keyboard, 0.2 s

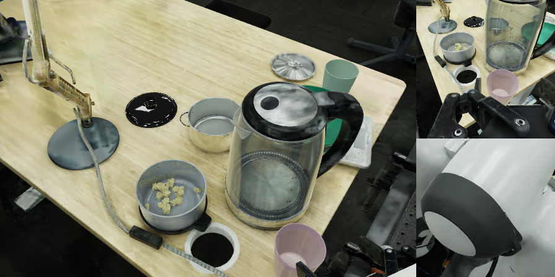R 153 438 206, -32 50 80, 93 0 37, 88. Camera 587, 0 74 68, 100 0 0

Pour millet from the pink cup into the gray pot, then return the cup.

esc
